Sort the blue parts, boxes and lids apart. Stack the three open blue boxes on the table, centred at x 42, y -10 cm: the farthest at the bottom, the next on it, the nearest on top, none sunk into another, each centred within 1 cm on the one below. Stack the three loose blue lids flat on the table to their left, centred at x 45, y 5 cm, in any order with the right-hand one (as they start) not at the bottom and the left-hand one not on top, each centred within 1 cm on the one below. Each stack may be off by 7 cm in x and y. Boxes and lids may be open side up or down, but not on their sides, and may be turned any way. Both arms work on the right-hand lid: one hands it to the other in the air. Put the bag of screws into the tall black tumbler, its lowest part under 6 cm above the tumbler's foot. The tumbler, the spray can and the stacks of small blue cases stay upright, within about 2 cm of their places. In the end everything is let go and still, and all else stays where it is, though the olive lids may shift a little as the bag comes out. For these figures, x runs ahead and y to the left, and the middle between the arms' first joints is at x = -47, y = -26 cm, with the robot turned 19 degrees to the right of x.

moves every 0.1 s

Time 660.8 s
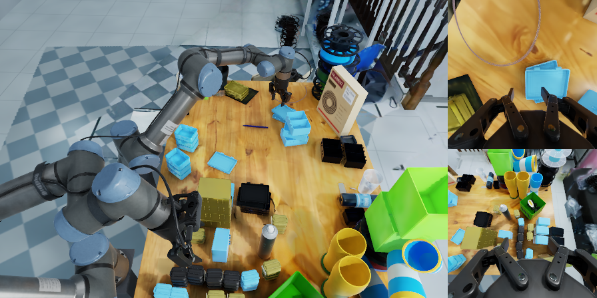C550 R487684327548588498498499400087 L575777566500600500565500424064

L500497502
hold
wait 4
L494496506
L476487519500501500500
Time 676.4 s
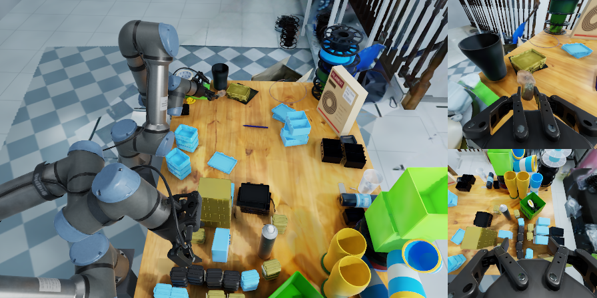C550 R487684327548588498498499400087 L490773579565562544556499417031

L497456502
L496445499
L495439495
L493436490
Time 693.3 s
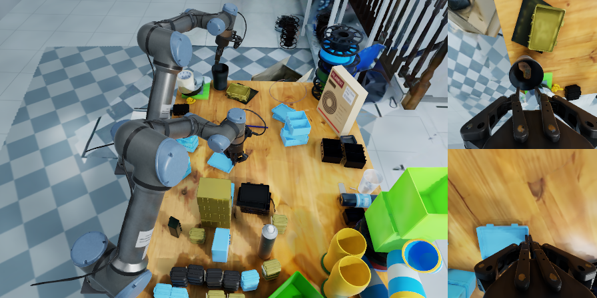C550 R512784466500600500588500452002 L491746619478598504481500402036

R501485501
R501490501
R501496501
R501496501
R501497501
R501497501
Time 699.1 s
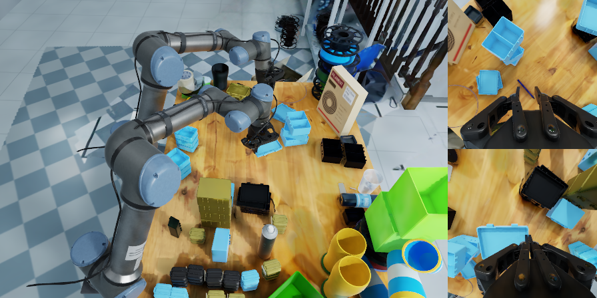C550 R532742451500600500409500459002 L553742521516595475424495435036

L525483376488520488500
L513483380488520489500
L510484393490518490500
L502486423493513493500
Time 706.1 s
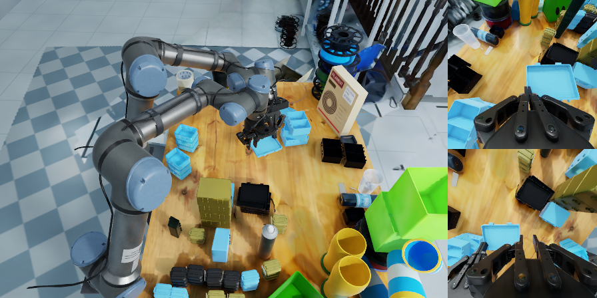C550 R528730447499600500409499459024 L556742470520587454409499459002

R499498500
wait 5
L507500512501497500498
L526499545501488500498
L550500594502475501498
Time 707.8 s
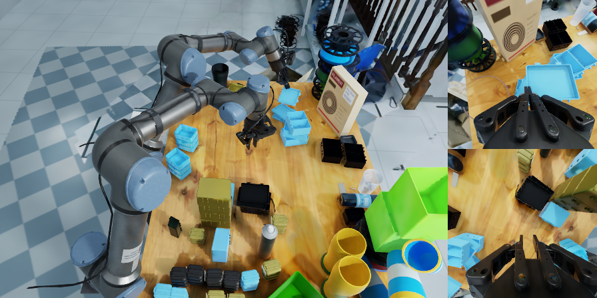C550 R528730447499600500409499459024 L583746564547587483467500406002

L499505546500489500498
L499501512500497500498
hold
hold
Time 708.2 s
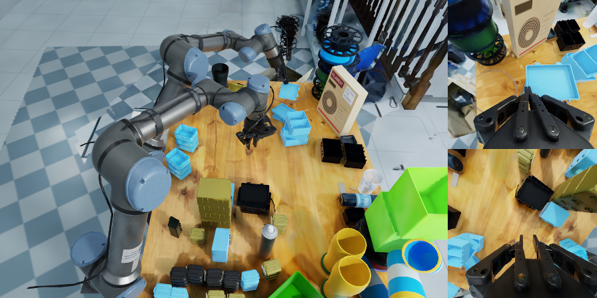C550 R528730447499600500409499459024 L583747571548586486472499404002

hold
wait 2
L501516502
L502554502
L501590501
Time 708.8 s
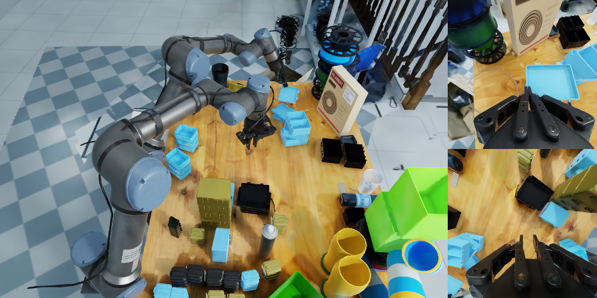C550 R528730447500600500409499459024 L584757572548586486472500404002

L498587498
L498548498
L499515499
L500502500
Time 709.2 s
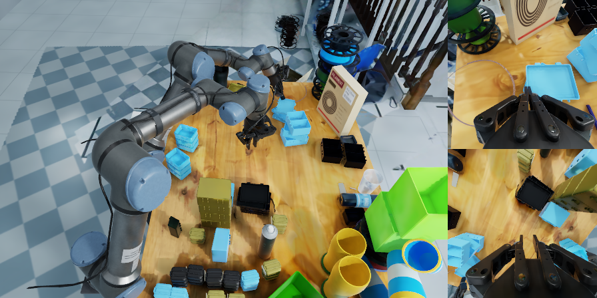C550 R528730447500600500409499459024 L583774571548586486472500404002

L500502500
hold
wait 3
L500506500
L500512500
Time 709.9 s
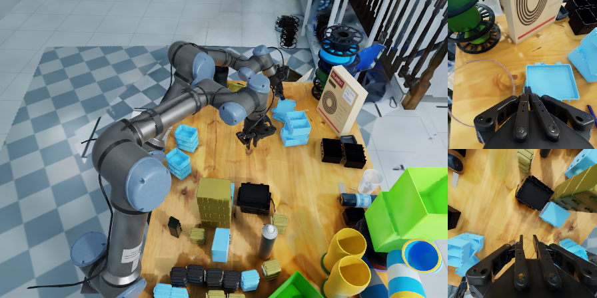C550 R528730447500600500409499459024 L583775571548586486472499404002

L500515500
L499512499
L499510499
L499508499
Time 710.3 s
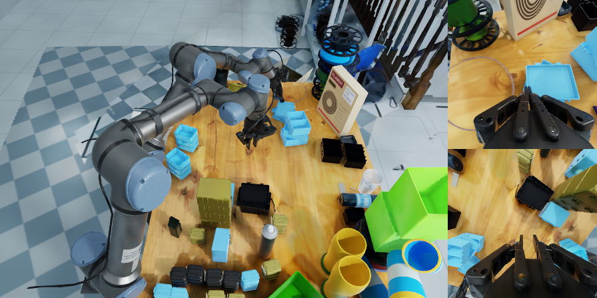C550 R528730447500600500409499459024 L583779571548586486472500404002

L500507500
L500503500
hold
hold
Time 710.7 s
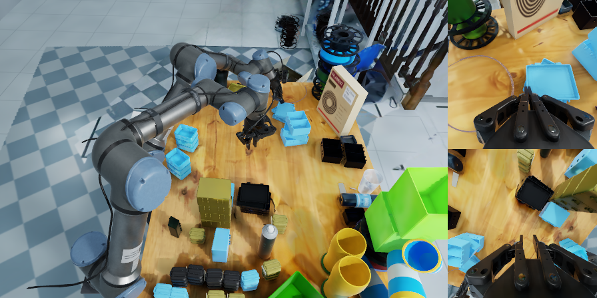C550 R528730447500600500409499459024 L583780571548586486472499404002

L500500500
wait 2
L500500500500500500523
L500500500500500500523
L500497500500500500523
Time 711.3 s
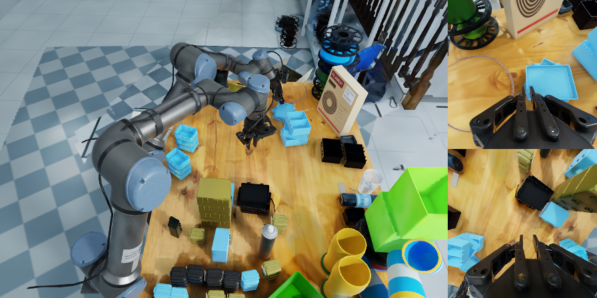C550 R528730447500600500409499459024 L583780571548586486472499404019

L500494500500500500511
L500488500
L501482500
L500482500
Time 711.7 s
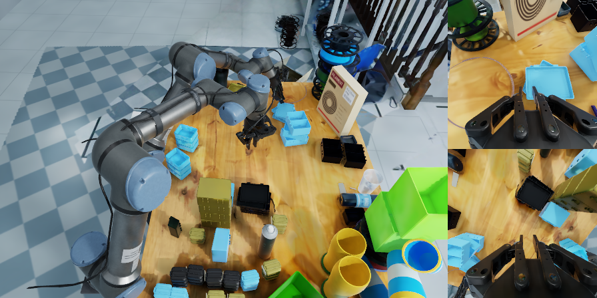C550 R528730447500600500409499459024 L583777571548587485472499404025

L500483500501500500521
L500482500501500500521
L501481500501500500520
L501480499500500500509
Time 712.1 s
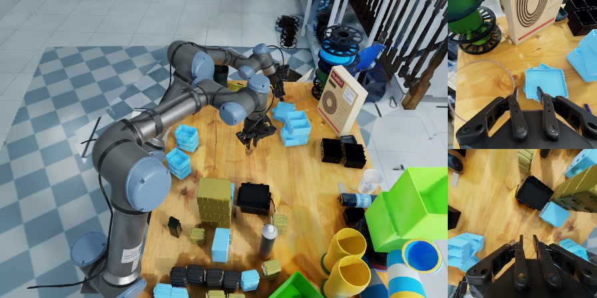C550 R528730447500600500409499459024 L583772571548587486472500404046

L501481499
L501480500
L501481500
L501480500
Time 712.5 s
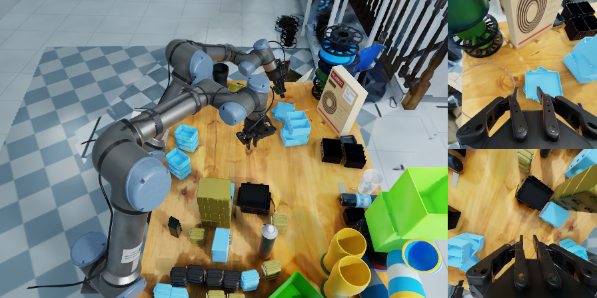C550 R528730447500600500409499459024 L583766571548587486472499404045

L500486499
L501492500
L501497500
L501498500
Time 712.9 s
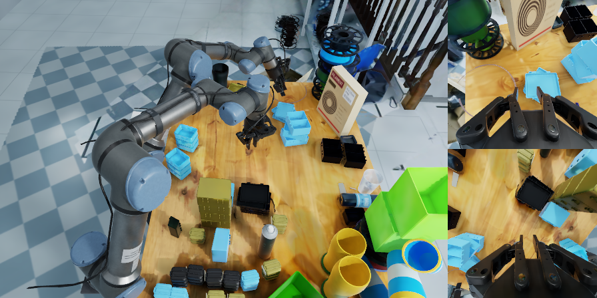C550 R528730447500600500409499459024 L583763572548587486472500404045

hold
hold
hold
hold
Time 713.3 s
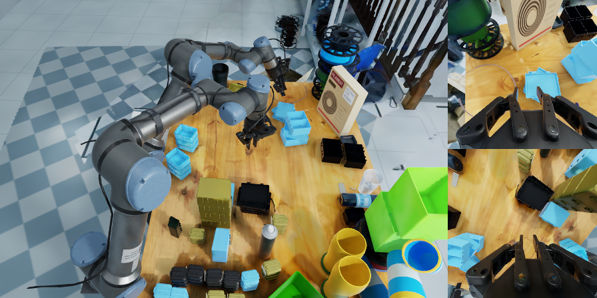C550 R528730447500600500409499459024 L583763572548587486472500404045

hold
hold
hold
hold
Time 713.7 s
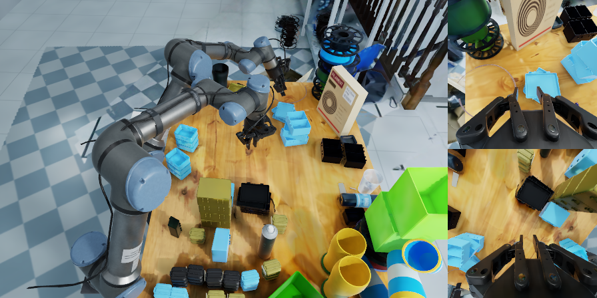C550 R528730447500600500409499459024 L583763571548587486472500404045

hold
hold
hold
hold
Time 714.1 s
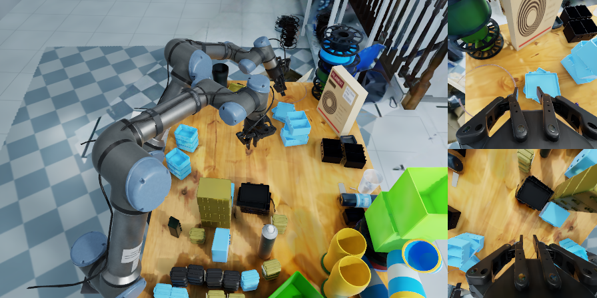C550 R528730447500600500409499459024 L583763571548587486472500404045

done
